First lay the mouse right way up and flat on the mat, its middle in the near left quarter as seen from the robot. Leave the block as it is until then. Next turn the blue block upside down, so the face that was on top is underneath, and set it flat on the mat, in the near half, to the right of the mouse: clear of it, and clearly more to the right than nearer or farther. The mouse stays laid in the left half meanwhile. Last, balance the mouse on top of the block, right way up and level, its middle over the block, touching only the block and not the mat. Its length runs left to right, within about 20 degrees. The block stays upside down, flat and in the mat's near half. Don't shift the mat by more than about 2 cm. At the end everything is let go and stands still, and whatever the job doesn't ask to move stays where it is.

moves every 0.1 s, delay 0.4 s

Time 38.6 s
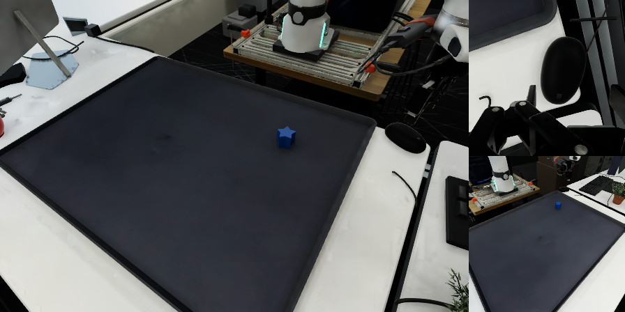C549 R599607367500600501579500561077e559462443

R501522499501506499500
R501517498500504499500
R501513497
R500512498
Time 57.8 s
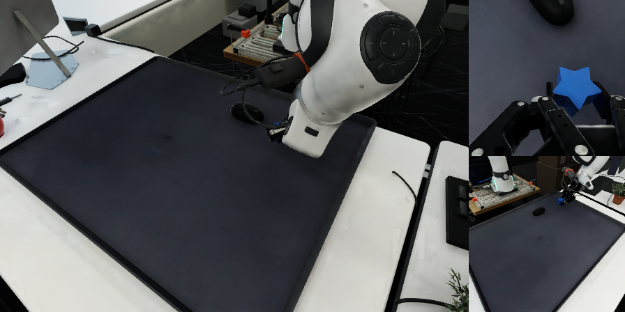C549 R521607363481585549590496543044e541477426

R486493539484493486490
R491492531487495488490
R484491534486495488490
R481491535484494487490
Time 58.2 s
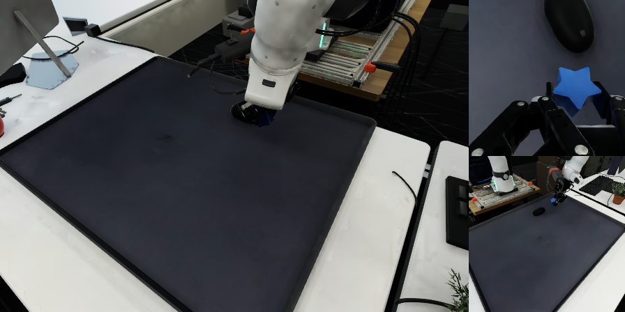C549 R511607374491594534586490550044e537466441

R486491529486495490490
R482492532485495489490
R480493533483494488490
R486492527486494490490
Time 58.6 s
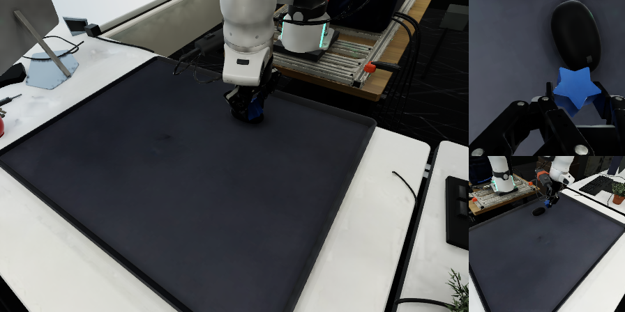C549 R505608381502598521582487556044e535462449

R481493529485494490490
R479493530483493489490
R485493523485495491490
R481494526484495491490
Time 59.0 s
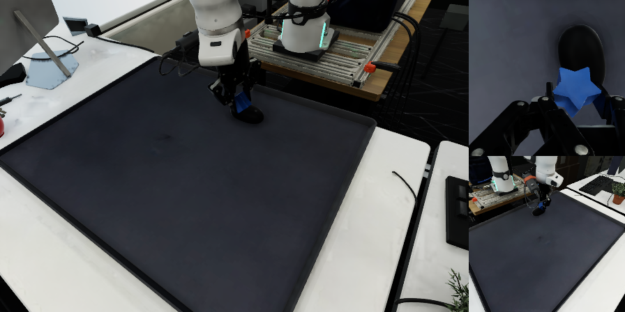C549 R498608388511599509578486561044e533461454

R480494527483494489490
R487494521486494491490
R483495524485494489490
R481496523483493487490
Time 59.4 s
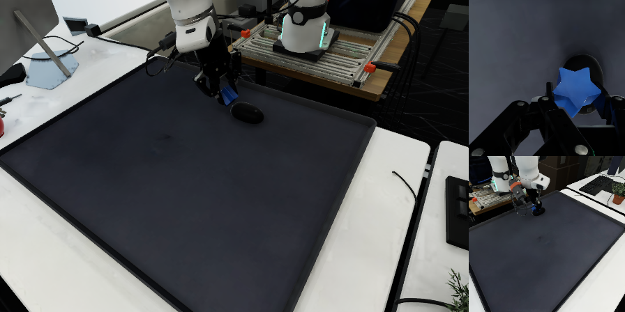C549 R489609396522597495573486567044e529460459

R485496516485494488490
R478497518483494487490
R475497519482494486490
R480497512484495488490
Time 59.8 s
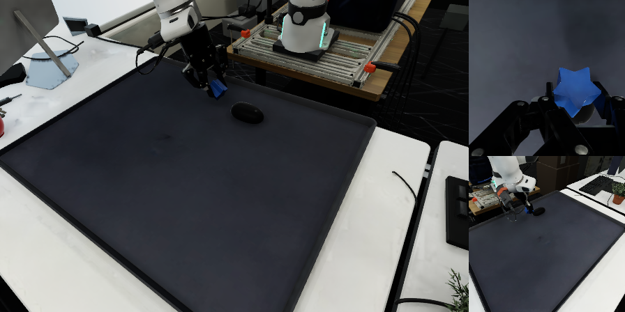C549 R483609404531594484568489573044e524461462

R476497515483495487490
R475497515481494487490
R479496510483495489490
R481504507485496490490
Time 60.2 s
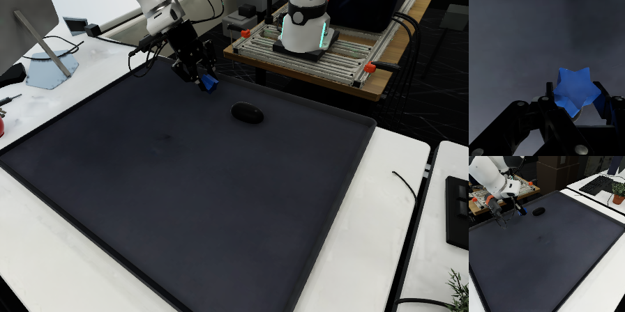C549 R476609412542587475563492577044e517464465

R485510503487497492490
R489513500488497493490
R492511498490498494490
R494509496491498495490e479517507
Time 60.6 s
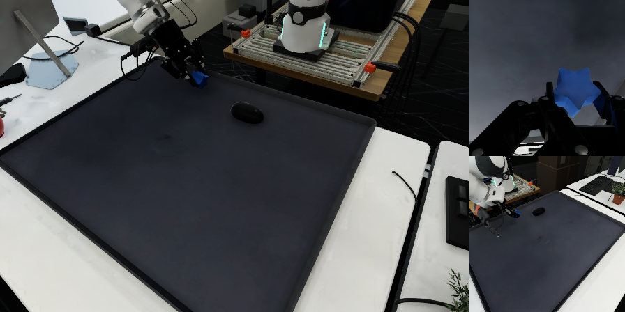C549 R470610418551580468559494580044e508469467

R496505495493499496490e485513508
R498502494494499497490
R500501496495499498490
R501501497496498499490
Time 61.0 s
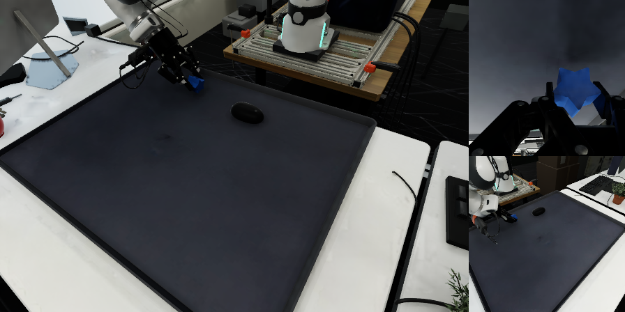C549 R467616421556575465557496582044e500475468

R501502498496498500490
R500503498496498500490e494505509
R499501498497499500490e495503510
R498500499497499500490
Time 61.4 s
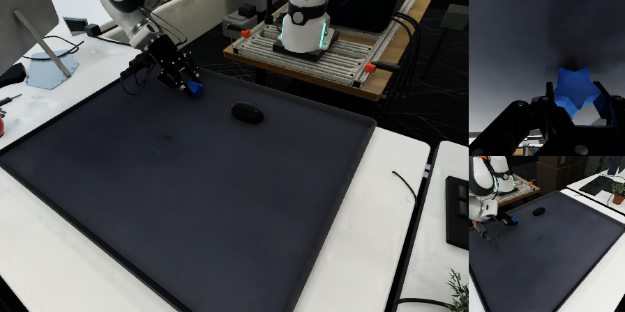C549 R466619420558572462557497582044e496479470

R498499500
R498499500
R498499500
R498499500
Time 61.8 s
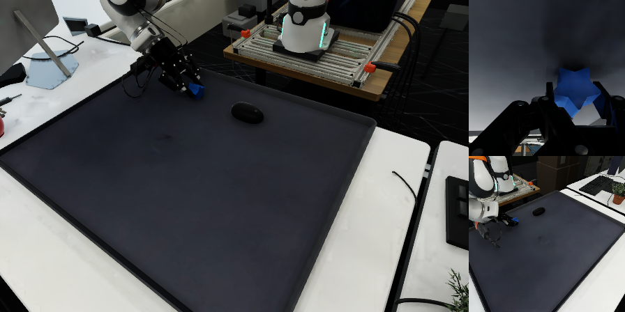C549 R467620419559571461557498582044e495480471

R498499500
hold
hold
hold
hold
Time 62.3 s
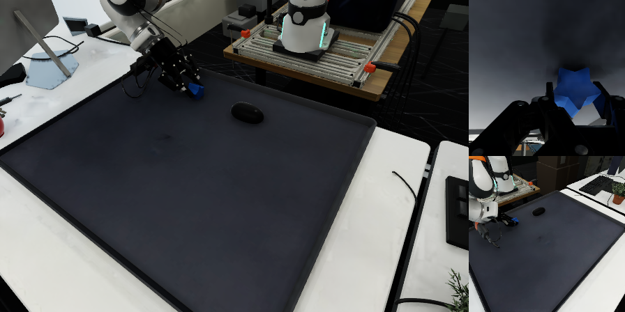C549 R466620419559571461556499583044e494480472

hold
hold
R501499500500500500534
R501499500500500500534
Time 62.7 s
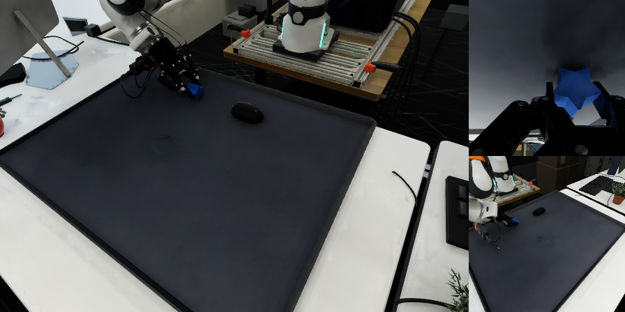C549 R466620419559571461556499583044e494480472

R501499500500500500534
R501499500500500500525
R501499500500500500515
R501499500500500500506
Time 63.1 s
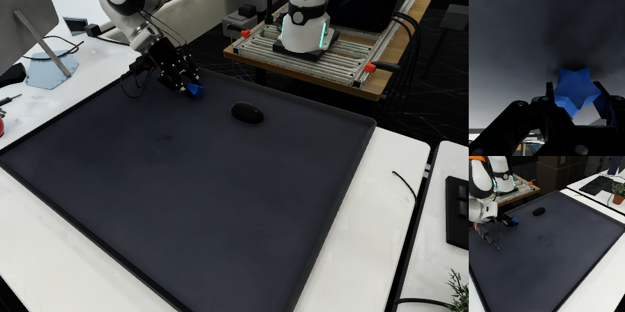C549 R466620419559571461556500583053e494480472

hold
hold
hold
hold
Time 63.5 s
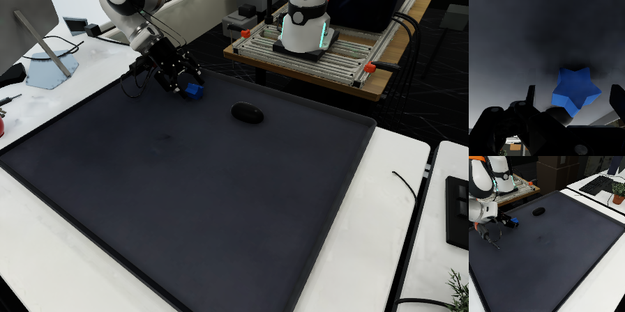C549 R466620419559571461556500583078e494480472

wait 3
R501499501505500507500
R500500501509500514500
R501499501514500520500
R503495501517500522500
R505493502518500523500
R504492504518501524500
R503493507518502524500
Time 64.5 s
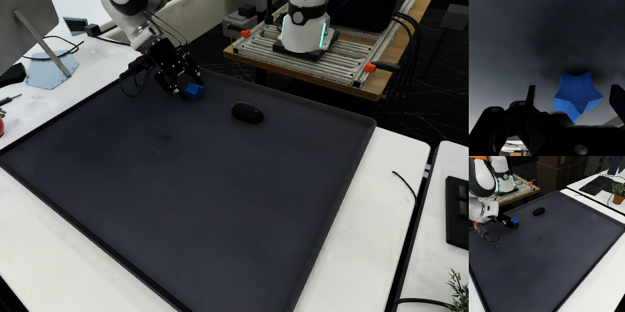C549 R465622419553576463556501583078e496478471

R502493509517502524500
R501494509517502523500
R501494507516503524500
R500494506516503524500
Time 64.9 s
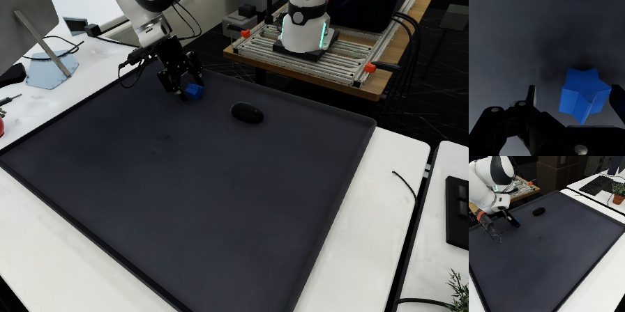C549 R465622418532592479555501584078e507470465

R500494504515503524500
R500493502514503524500
R499493501514503524500
R499493500513503524500
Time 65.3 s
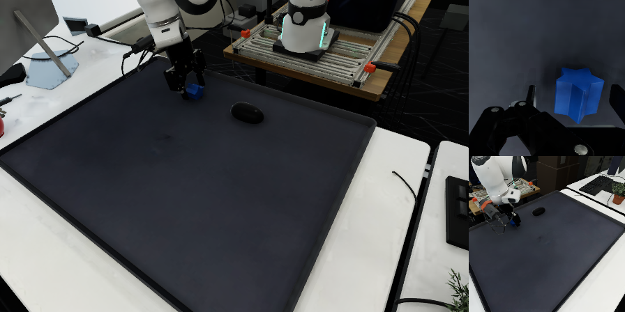C549 R464622420512599494554499584078e515466461

R499494498512503524500e534501469
R497495497512503524500e534505465
R494498498512503524500
R491499500514503524500
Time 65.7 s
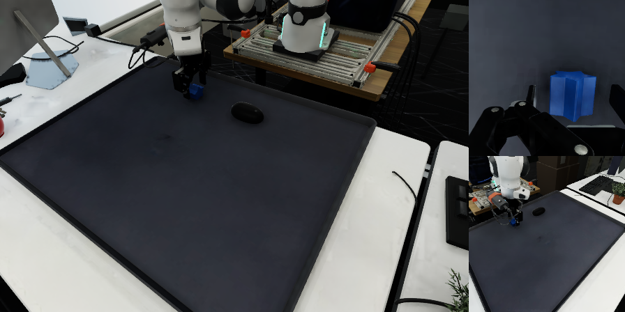C549 R465620421485598513554497584078e526464452

R489499501516503525500
R486498499516502527500
R483496497516502528500
R482496496511501522500
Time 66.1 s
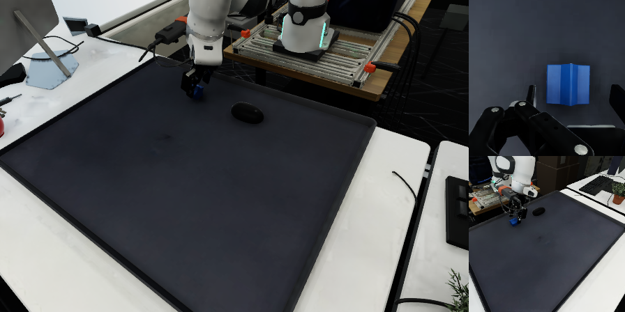C549 R466619421466591523554499584078e535464445

R481496495507501515500
R481495496503501510500
R481493498501502507500
R484492497500502506500
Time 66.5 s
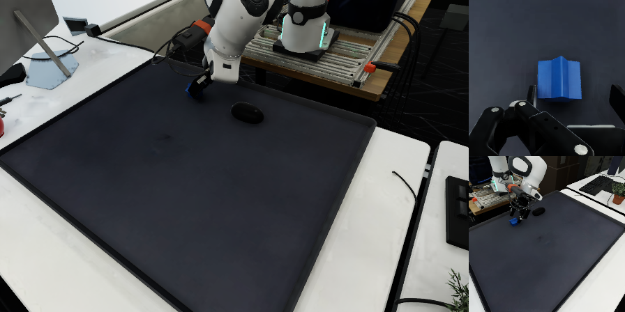C549 R468620422447576537555497583078e545469434

R487492496500501505500
R490494496500501504500
R495497497500500503500
R498499498
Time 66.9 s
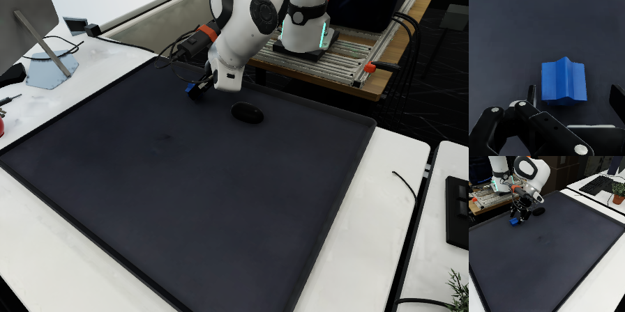C549 R465620422444573539556498583078e549472430

hold
hold
hold
hold
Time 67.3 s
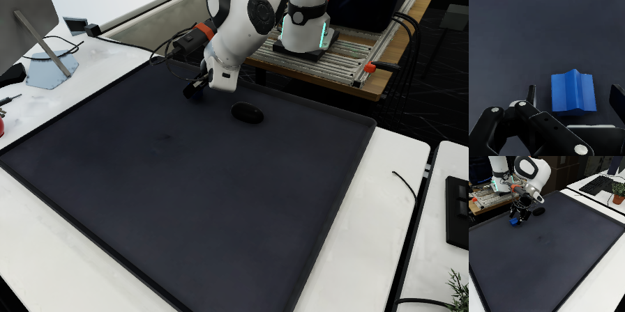C549 R463618421442571540556500583078e549472430

hold
hold
hold
hold
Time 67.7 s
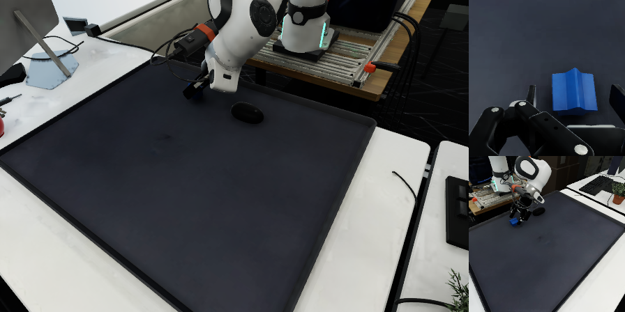C549 R463618421441570540556500583078e550473429

R501500500500500500460
R501500500500500500460
R501500500500500500460
R501500500500500500460
R501500500500500500460
R501500500500500500460
R501500500500500500460
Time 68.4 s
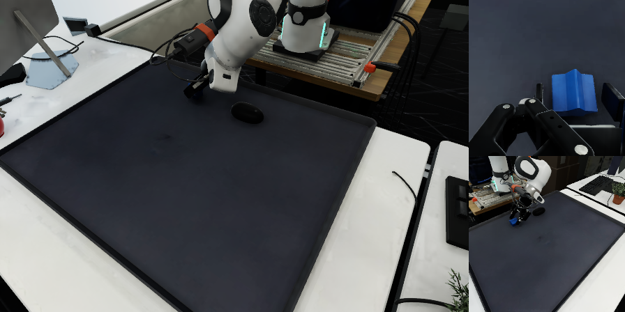C549 R463618421441570540556500583054e550473429

R501500500500500500460
hold
hold
hold
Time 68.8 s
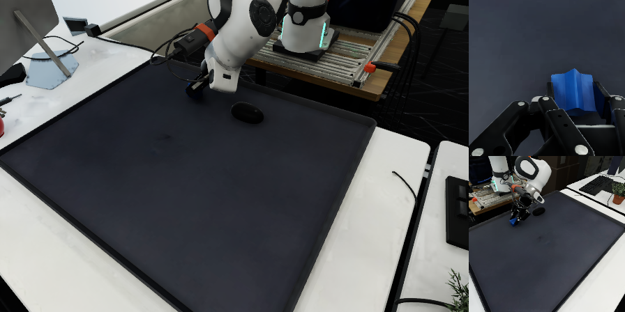C549 R463618421441570540556500583044e549472429

hold
R501492501495500493490
R501483500491500486490
R502480500487500480490
R504480500483501474490
R507485501480501472490
R509491498479500472490
R510495496479499473490
R509497495479499475490
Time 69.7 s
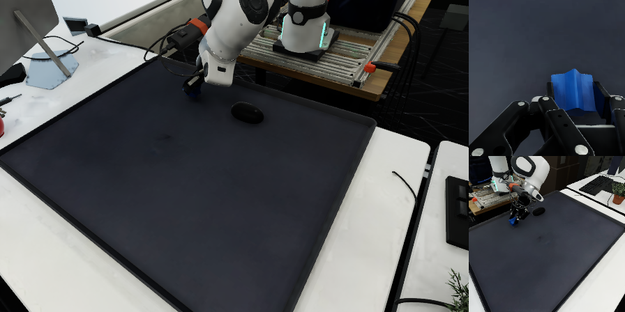C549 R461615421449578536556499583044e544468437

R507498494480499476490
R504497494480498477490
R501497495480498478490
R499496496481498479490
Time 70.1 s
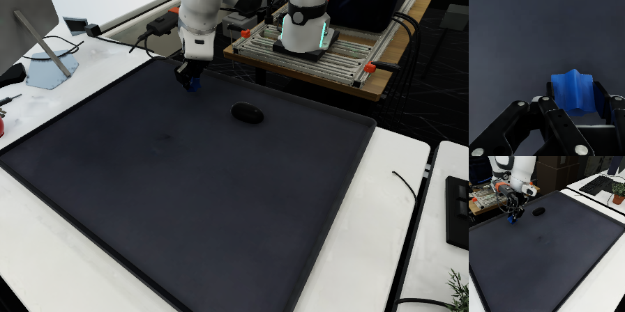C549 R462614422474594522558497582044e534462450

R497495497482499479490
R496495495482499479490
R495495494481499479490
R494498494481499479490
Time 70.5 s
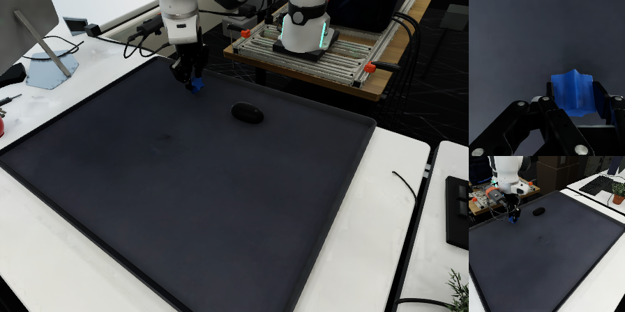C549 R465615422498600505557497582044e527461458

R493501494481499478490
R491505493481499478490
R490507492481500478490
R489508491481500479490
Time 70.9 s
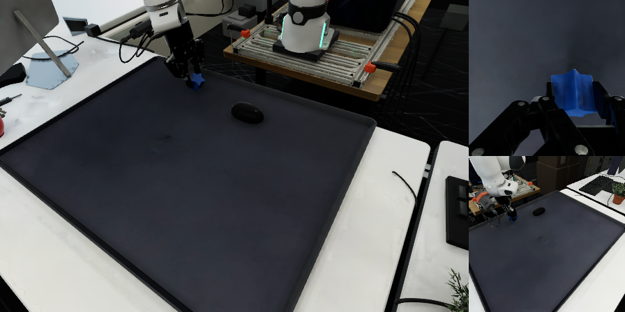C549 R466612422520597489557497582044e522462462

R489509491481501479490
R489510490480501479490e446539511
R488514490484501484490e453535512
R487517490488501490490
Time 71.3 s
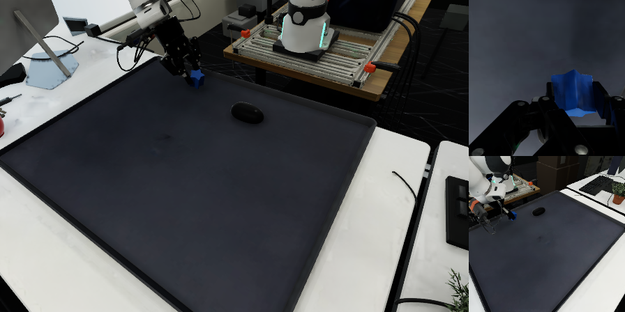C549 R467611423540589477556496583044e514466463

R489518490491501495490
R491515489493501498490
R493513489493501499490
R493511491494501499490e485513510
